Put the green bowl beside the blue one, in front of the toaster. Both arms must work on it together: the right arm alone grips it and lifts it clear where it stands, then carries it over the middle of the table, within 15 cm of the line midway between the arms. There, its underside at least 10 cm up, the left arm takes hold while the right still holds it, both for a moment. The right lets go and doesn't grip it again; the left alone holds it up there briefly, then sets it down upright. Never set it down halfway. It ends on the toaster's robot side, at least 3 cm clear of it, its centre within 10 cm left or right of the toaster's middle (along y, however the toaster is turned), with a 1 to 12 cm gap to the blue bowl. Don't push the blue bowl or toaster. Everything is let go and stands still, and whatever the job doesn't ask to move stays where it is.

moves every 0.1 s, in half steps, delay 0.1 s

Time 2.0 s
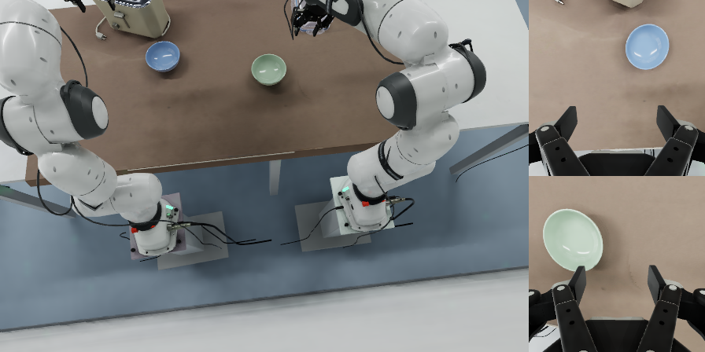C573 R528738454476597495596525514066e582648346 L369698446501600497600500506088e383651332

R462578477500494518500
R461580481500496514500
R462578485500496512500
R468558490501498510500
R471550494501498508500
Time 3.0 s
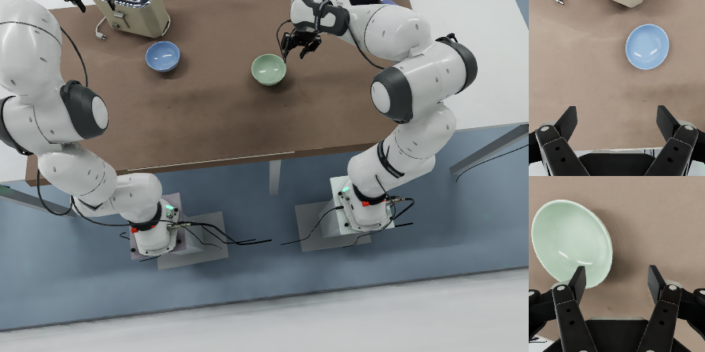C573 R519759449469595493593532516066e579650352 L369698446501600497600500506088e383651332

R484520498
R484520498
R484520498
R486520498
R488514498
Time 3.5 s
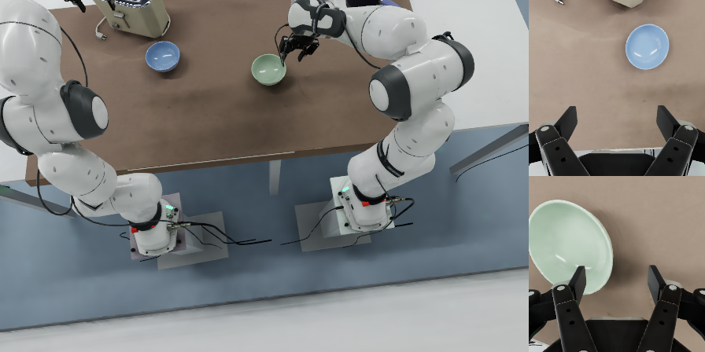C573 R518763449469595493593532516066e579650353 L369698446501600497600500506088e383651332

R490508499
R490502499
R490500499
R490500499
R490500499
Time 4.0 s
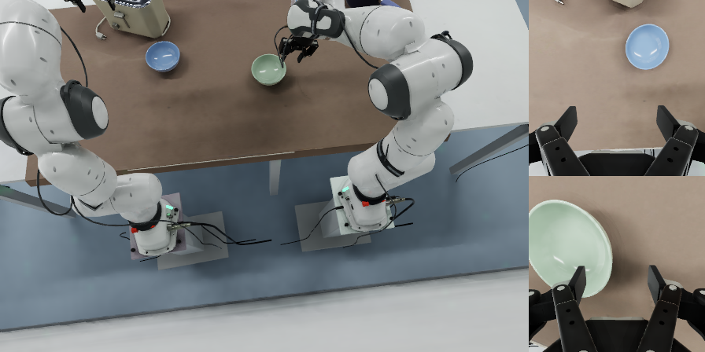C573 R518764449468595493593532516066e578650354 L369698446501600497600500506088e383651332

R494500499
hold
hold
hold
hold
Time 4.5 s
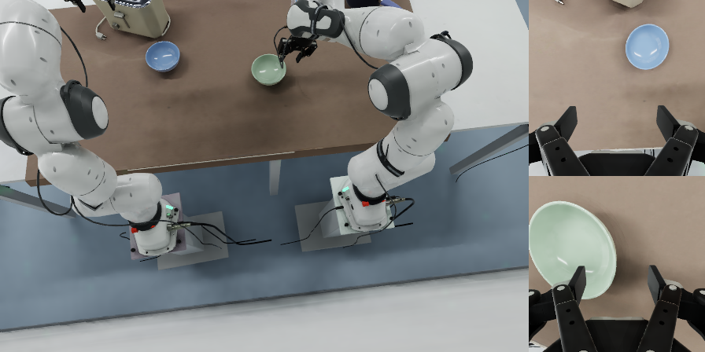C573 R517764449467594494593534517066e578650354 L369698446501600497600500506088e383651332

hold
R498508498
R494516497
R489530495
R486540498
R484542500
R484540502
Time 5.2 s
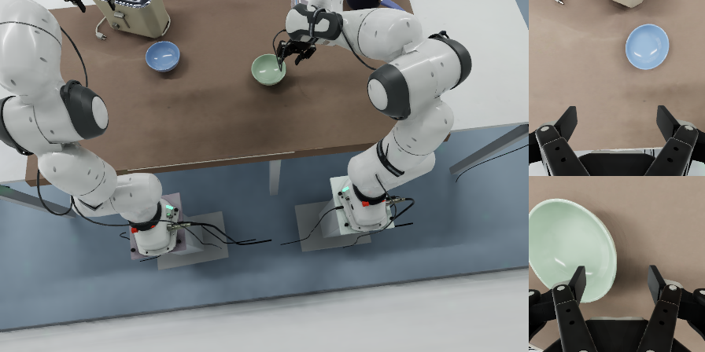C573 R515768448467594495593534517066e578651355 L369698446501600497600500506088e383651332

R486534504
R488528504
R490524503
R492516503
R490516503
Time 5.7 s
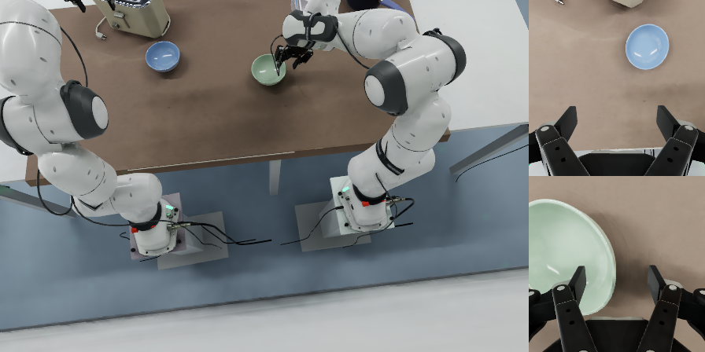C573 R514773448467594494593534517066e577652358 L369698446501600497600500506088e383651332

R490518501
R490516501
R492514503
R494510503
R497506505498500500460
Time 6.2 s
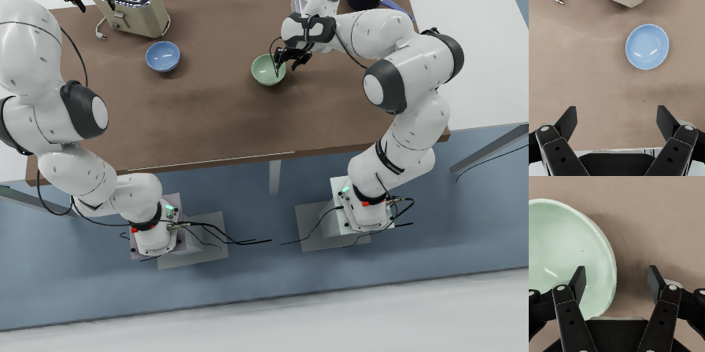C573 R513775448467594494593534517066e576652359 L369698446501600497600500506088e383651332

R497506505498500500460
R497504505498500500460
R497504505498500500460
R497502505500500500467
R495500505500500500475
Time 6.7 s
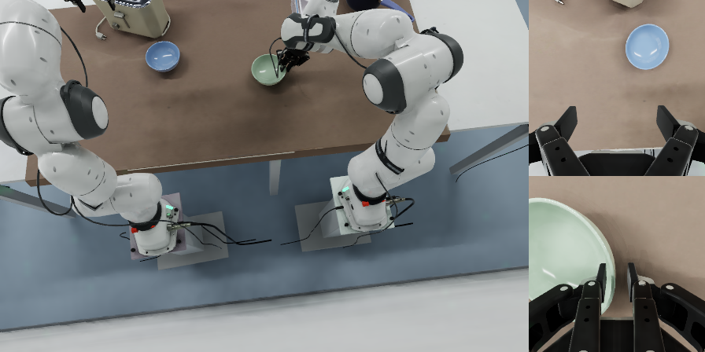C573 R513775448467594494593534517013e576652359 L369698446501600497600500506088e383651332

R495498507500500500488
R499502504500500500494
R500502502500500500494
R500502502500500500495
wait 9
R502492500 L514502498
R502480500 L528506498500500498500
R502458500 L558512494501498496500
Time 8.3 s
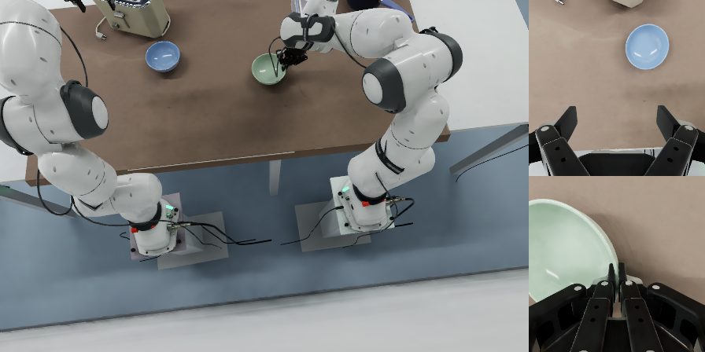C573 R512775449466594494592534517006e576652359 L369698446501600497600500506088e383651332

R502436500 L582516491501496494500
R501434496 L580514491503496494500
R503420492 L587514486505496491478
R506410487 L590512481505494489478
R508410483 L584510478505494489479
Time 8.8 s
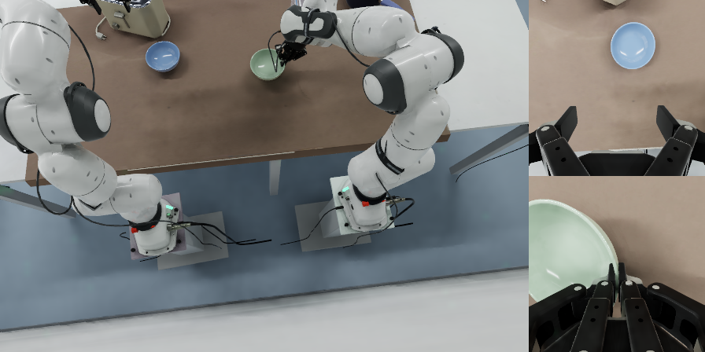C573 R511768451465593494592536518006e577652358 L382702446503600496600497506072e385651331

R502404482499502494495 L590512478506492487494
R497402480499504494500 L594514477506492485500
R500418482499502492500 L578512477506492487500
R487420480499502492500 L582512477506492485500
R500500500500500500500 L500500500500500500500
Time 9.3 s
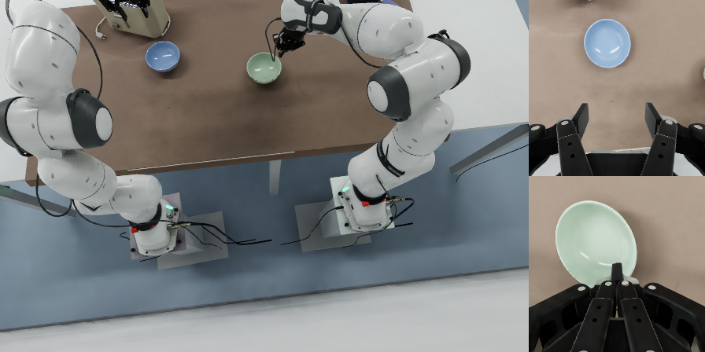C573 R508755450463593494591537517000e578650354 L396704445509600497599491508066e386650328

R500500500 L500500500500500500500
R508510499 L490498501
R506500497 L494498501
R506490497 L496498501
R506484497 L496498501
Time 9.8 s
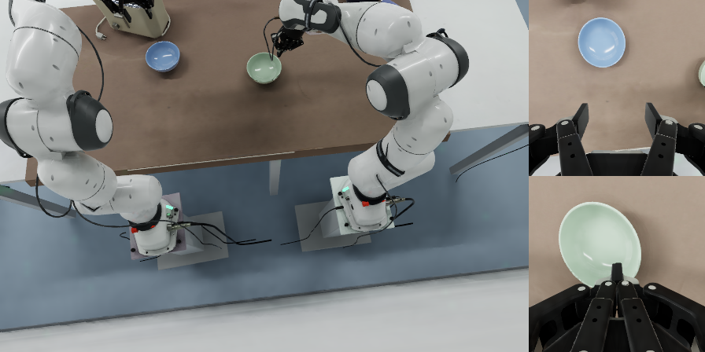C573 R507756451463593493591537517000e577651355 L398705445510599498599490508066e387650328

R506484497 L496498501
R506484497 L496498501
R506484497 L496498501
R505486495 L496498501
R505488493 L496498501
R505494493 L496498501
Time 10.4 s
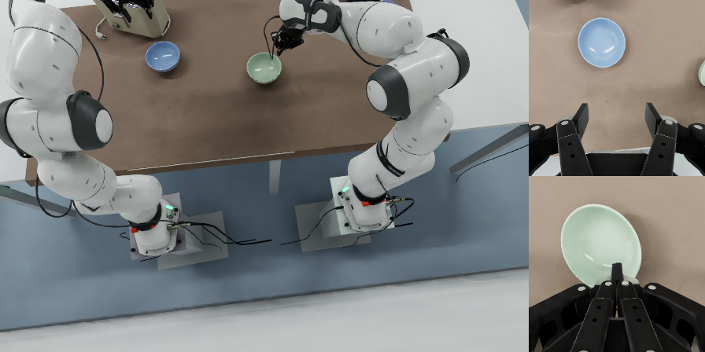C573 R507755451463593494591538517000e577651354 L398705445510599498599490508066e387650328

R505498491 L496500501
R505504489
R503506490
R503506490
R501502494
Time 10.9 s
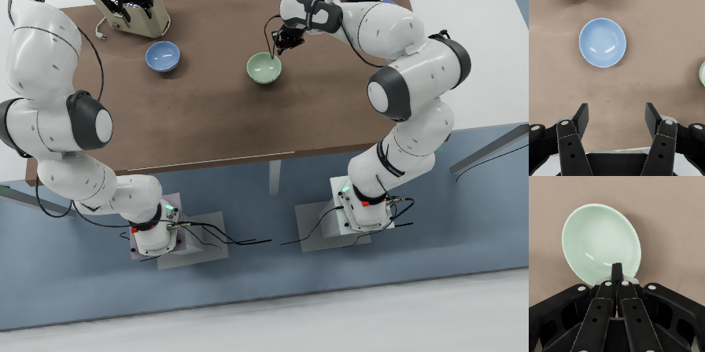C573 R507754451463593495591537517000e578650353 L397704445510599498599490508066e386650328

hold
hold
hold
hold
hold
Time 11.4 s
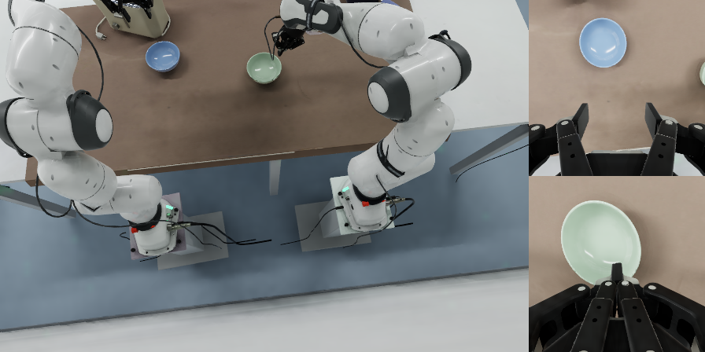C573 R507754450463593494591537517000e578650353 L397705445510600498599491508066e386650328

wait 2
R510508501500500500540
R520514501500500498540
R531538502499500496540
R535556503501502496540
R527550504501502496539
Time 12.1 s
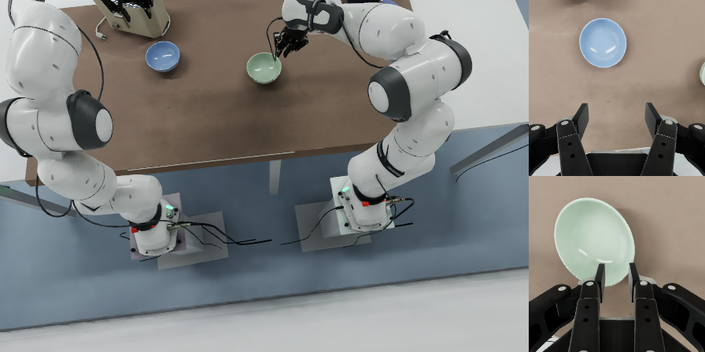C573 R511757449464593493591537517040e578650353 L397705445510599498599491508066e386650328

R509556507503502495525
R493556511503500495513
R484556512
R482548515
R482544515
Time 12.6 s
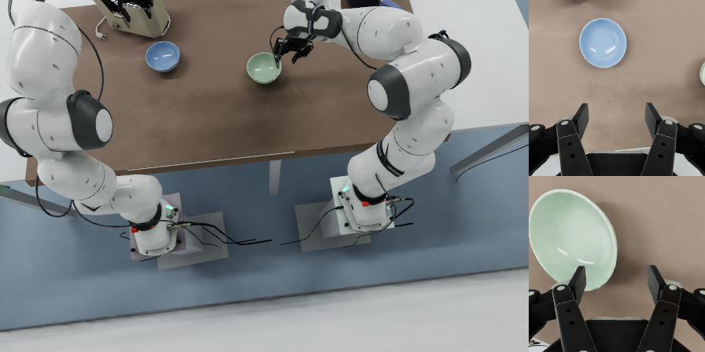C573 R513764448465594493592535516066e578651354 L397705445510599498599491508066e386650328

R482540515
R482536515
R482536513
R484532512
R484532512
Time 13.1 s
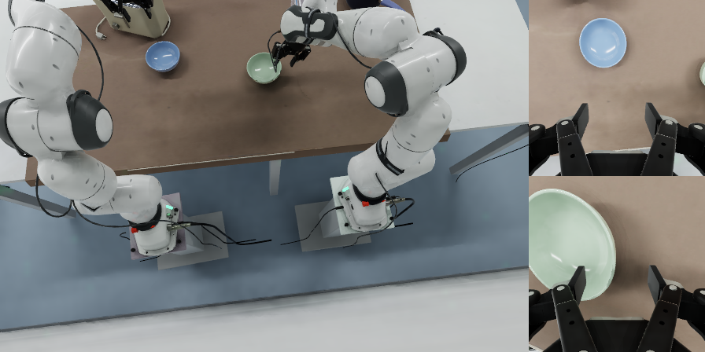C573 R511769448466594493592535517066e577652357 L397705445510600498599491508066e386650328

R484532512
R484530514
R484526514
R486522514
R486518514504500499460
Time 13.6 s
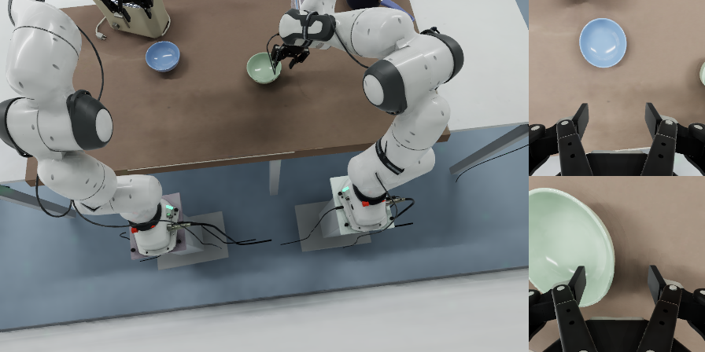C573 R510772448466594493592534517066e576652359 L397705445510600498599491508066e386650328

R486514514504500499460
R486514514504500499460
R488514514504500499460
R489514512502500500467
R493510509500502500475
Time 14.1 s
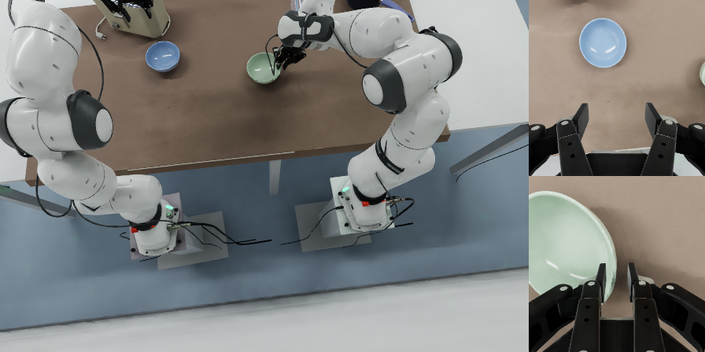C573 R509773449466594494592534517019e576652359 L397705445510600498599491508066e386650328

R497504508500502500487
R499502506500502500495
R501502506500502500495
R501502506500502500495
R501502506
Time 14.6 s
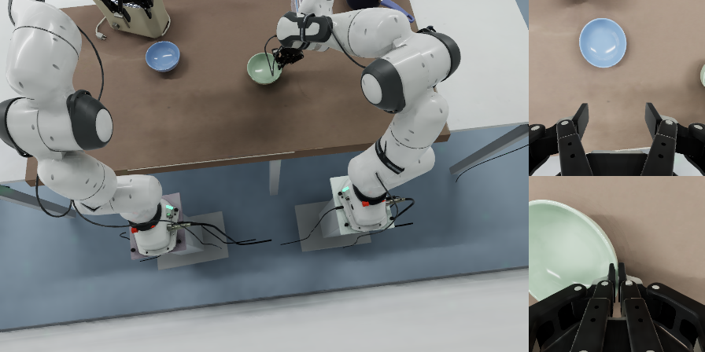C573 R509773449466594495592534518006e575653360 L397705445510600498599491508066e386650328

R501502504
hold
hold
hold
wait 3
R500502500498500500526
